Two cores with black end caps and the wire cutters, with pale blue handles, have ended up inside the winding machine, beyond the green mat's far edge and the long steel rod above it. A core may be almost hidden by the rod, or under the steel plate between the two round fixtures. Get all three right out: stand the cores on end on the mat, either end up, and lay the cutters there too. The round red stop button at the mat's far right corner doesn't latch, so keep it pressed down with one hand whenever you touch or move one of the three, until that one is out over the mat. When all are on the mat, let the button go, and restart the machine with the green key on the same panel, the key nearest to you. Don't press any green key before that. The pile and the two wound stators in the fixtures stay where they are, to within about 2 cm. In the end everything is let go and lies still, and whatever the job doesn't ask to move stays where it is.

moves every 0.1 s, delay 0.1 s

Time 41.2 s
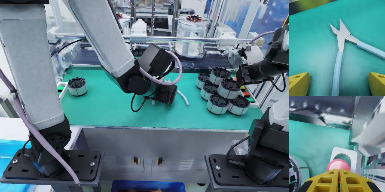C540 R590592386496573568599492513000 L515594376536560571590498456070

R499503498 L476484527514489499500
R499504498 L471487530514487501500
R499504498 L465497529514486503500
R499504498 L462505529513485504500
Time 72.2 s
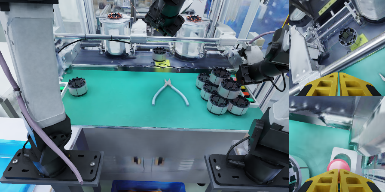C540 R590592386496573568599492514000 L515552401497570571582542461000

R499503498 L498498534491477481500
R499503498 L498507534491476482500
R499504498 L497513534491476484500
R499504498 L496519529492477487500
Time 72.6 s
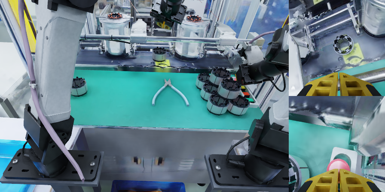C540 R590592386496573568599492514000 L519555411497581558595520476000

R499504498 L495520524494479489500
R499504498 L493518519496482492500
R499503498 L490512516497485494500
R499503498 L488509515498487497500
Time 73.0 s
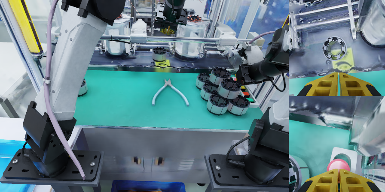C540 R590592386496573568599492514000 L522562415498586551599509488000

R499503498 L486507513499488498500
R499504498 L486507513500489500500
R499504498 L485507511500490501500
R499503498 L484507512500491501500
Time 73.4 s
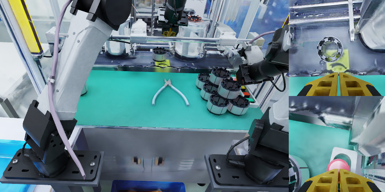C540 R590592386496573568599492514000 L523565417498588548600505494000

R499504498 L484507511499491502500
R499504498 L483507511500492502500
R499504498 L483505511501493502500
R499504498 L483502510501494503500
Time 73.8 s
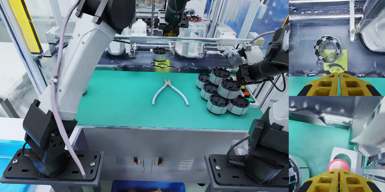C540 R590592386496573568599492514000 L524566417498589546600503497000

R499504498 L482501510502495503500
R499503498 L482501509502495504500
R499504498 L481501508502495504500
R499503498 L481501508502495504500
